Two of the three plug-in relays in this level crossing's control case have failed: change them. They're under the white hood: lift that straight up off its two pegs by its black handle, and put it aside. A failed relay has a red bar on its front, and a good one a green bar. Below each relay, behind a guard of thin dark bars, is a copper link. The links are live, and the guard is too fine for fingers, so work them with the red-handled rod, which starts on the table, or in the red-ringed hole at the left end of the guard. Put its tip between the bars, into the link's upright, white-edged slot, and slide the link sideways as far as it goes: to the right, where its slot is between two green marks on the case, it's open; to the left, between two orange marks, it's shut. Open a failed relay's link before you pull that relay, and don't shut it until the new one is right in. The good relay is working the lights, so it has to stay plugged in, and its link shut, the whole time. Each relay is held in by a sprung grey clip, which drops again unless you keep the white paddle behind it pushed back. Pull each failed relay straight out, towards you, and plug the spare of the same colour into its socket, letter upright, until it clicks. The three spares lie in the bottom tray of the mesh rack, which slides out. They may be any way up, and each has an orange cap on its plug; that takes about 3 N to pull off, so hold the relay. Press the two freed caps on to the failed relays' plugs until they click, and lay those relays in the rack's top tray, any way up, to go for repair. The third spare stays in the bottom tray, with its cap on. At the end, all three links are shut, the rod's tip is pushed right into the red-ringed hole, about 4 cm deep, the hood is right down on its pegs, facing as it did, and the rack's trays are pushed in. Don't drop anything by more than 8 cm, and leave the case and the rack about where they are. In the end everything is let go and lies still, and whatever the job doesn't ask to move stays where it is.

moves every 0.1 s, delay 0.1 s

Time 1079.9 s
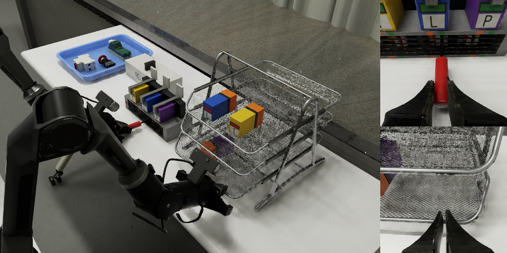C537 R522662401565547560569499427000 L456671469567551554563500422015

R506508502499501503500
R505508502499501503500
R505508502499501503500
R506508503499501503500
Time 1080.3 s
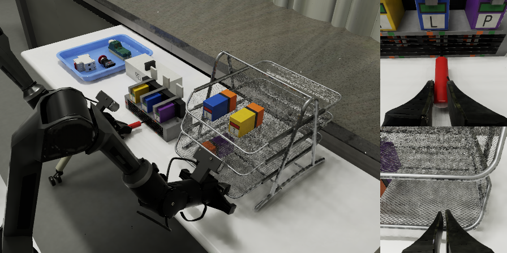C537 R524663402565547560569499427000 L456671469567551554563500422015

R505507502499502503500
R506507502499502503500
R506508503499502504500
R506508501499502504500
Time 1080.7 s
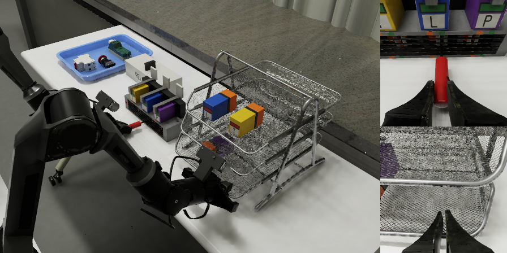C537 R525663404564547560569499427000 L456671469567551554563500422015

R505508501499502503500
R506508502499502503500
R504508501499501503500
R503508499499501503500
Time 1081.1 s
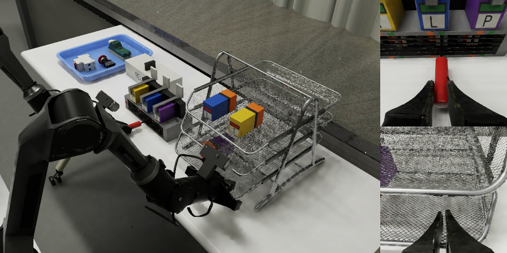C537 R527663405565547560568499427000 L456671469567551554563500422015

R501507497499501503500
R500507497498501503500
R500507497498501503500
R500507497498501503500
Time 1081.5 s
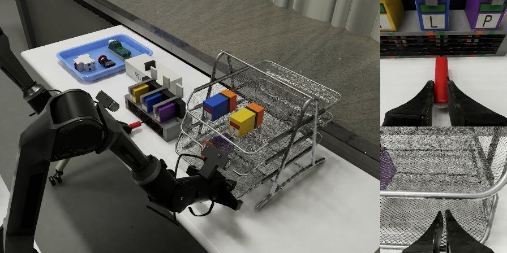C537 R528664406565547560568500427000 L456671469567551554563500422015

R500507497498501503500
R500507497498501503500
R500507497498501503500
R500507497498501503500
R499507497499501503500
R499507497
R500507497498501502500
R500507497
R499507497
R499507497
R499507497499501503500
R499507497499501503500
R499507497
R499507497
R500507497
R500506497
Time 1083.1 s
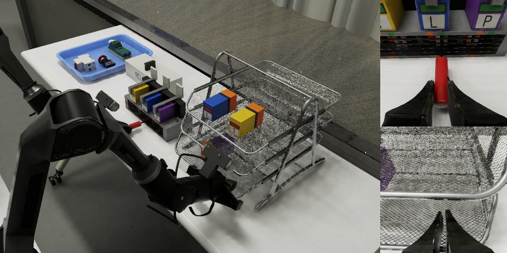C537 R528664406564548560568500427000 L456671469567551554563500422015

R500506497
R500506497
R500506497
R495499493 L497502503503500500490
R491492489 L495504506506500501490
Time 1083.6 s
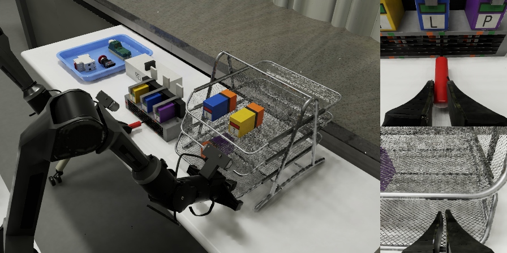C537 R528664406564548560568501426000 L456671469567551554563500422015

R483491482 L492504511506500501490
R477490476 L489503515506500501490
R473495472 L486503519504499500490
R470498471 L484503522502497500490
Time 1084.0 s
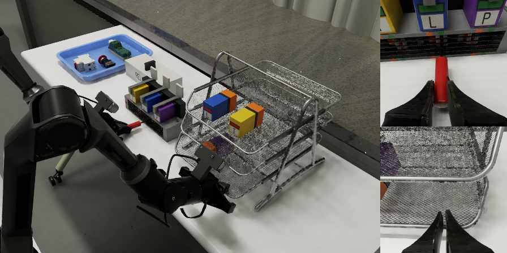C537 R522662400563550559568501426000 L455671470569549554559505420015

R476505477 L483503525500496499490
R482511483 L482502527500494499490
R495514495 L485502523499494499490
R505516503 L488502519499493499490
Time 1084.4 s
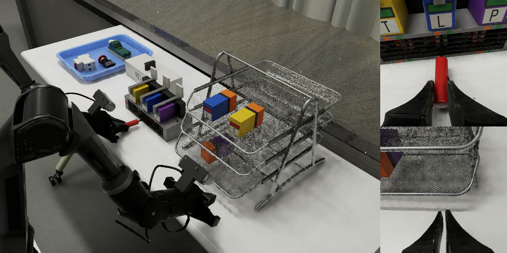C537 R515663393563550559568501426000 L453671472570549552557506418015

R513513509 L489502517499493499490
R517506514 L489502516500493499490
R513500511 L486503508499493499490
R507501505 L483503501499493499490
